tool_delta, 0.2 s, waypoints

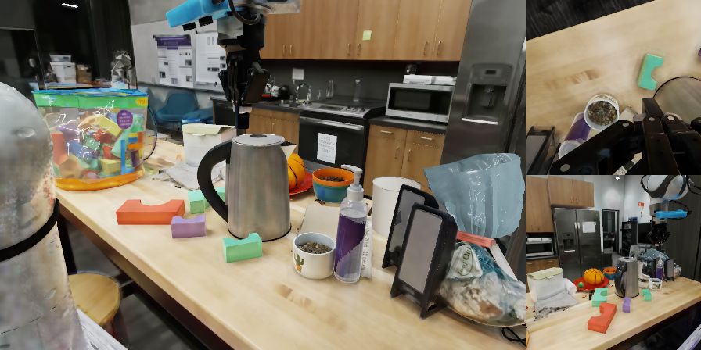R -36 97 542, -4 100 -7, -52 4 86, 0. Camera 383, 0 33 94, 100 1 0

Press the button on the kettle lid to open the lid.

R484550487498500519499
